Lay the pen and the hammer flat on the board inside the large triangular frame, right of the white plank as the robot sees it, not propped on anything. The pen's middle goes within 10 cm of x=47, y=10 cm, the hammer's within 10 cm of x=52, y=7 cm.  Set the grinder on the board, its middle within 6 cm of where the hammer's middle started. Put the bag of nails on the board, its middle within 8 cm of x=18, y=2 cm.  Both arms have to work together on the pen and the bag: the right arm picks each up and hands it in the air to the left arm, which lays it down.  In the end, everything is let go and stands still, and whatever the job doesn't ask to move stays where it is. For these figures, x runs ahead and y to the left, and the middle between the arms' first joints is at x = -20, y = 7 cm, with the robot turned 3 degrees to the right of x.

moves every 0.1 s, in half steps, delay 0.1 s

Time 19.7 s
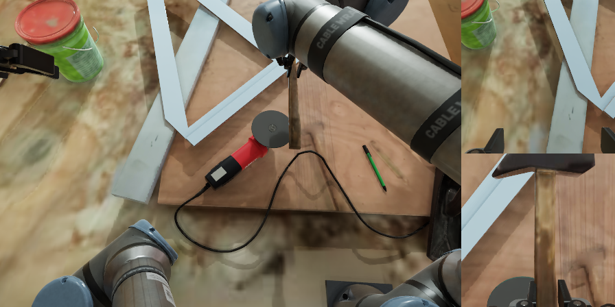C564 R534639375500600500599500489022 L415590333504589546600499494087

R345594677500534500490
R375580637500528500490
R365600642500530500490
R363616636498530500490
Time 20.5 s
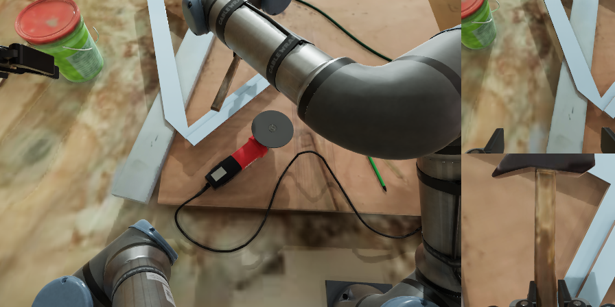C564 R501661412500600500593500463022 L415590333504589546600499494087

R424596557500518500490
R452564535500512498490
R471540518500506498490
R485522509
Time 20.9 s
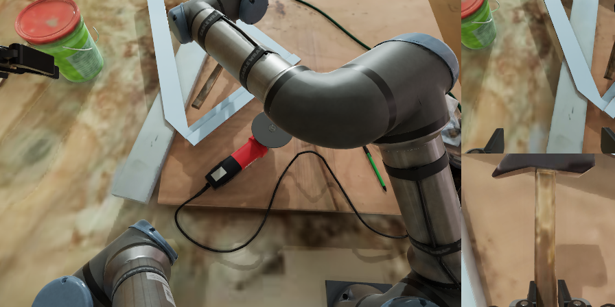C564 R490673420500600500590500456022 L415590333504589546600499494087

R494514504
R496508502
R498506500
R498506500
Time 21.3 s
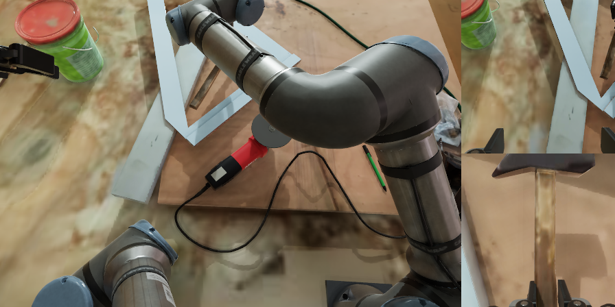C564 R489675421500600500589500455022 L415590333504589546600499494087

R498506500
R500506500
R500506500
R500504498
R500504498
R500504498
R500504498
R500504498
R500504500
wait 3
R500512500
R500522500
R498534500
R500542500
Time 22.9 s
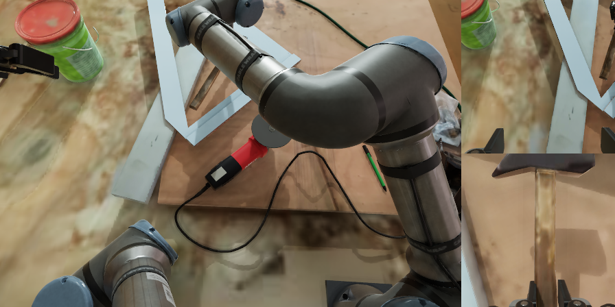C564 R489676421500600500589500455022 L415590333504589546600499494087

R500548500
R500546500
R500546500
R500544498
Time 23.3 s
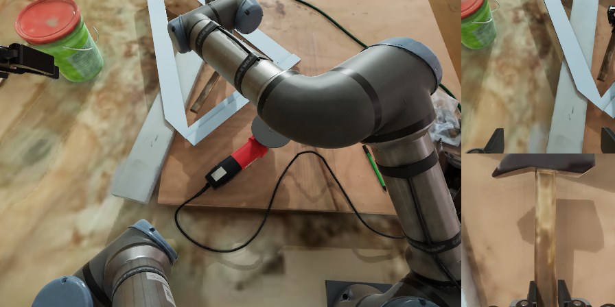C564 R489681421500600500589500455022 L415590333504589546600499494087

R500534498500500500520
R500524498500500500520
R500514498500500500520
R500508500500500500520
